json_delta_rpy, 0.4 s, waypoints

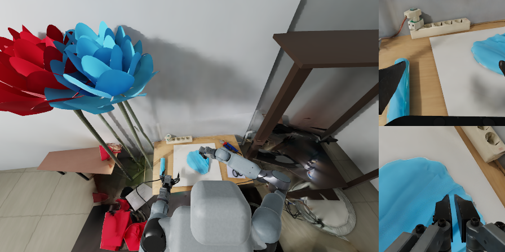R 596 9 91, 47 48 -74, 87 -36 32, 7. L 414 218 141, 95 -13 -29, -15 -99 -2, 101. Camera -70 75 1249, 64 1 -77, 1 -100 -1

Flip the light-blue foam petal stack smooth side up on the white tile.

{"right": {"position": {"x": 25.1, "y": 23.6, "z": -26.0}, "rotation": {"roll": -4.9, "pitch": 1.5, "yaw": 6.0}, "grip": 0.05}}
